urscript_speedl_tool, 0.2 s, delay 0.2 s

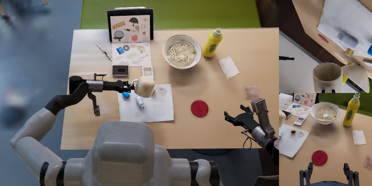R 404 1002 310, -31 58 75, 93 0 38, 71. L -29 1107 462, 98 21 6, -18 65 74, 15. Camera 1262, 1 93 36, 100 -1 0

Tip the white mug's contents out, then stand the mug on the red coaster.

speedl(in_tool([0.000, 0.000, 0.000, 0.00, 0.00, 0.00]), a=5) # right
rq_move(0) # right
speedl(in_tool([0.009, -0.010, 0.057, 0.06, 0.08, -0.72]), a=5) # left
rq_move(255) # left
